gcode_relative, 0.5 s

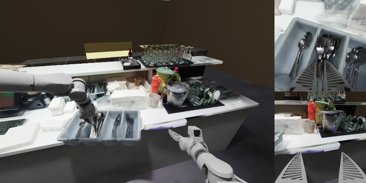R 363 -241 104, 90 0 -43, 0 -100 0, 119. L 434 326 115, 34 11 -93, 33 -94 1, 21. Base. Camera -116 23 662, 87 0 -50, 0 -100 0

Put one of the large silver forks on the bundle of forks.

T1 G91 G1 X0.0 Y0.0 Z0.0 A0.0 B0.0 C0.0 S118.8
T2 G91 G1 X0.6 Y0.5 Z-12.3 A0.2 B0.4 C-0.4 S0.0
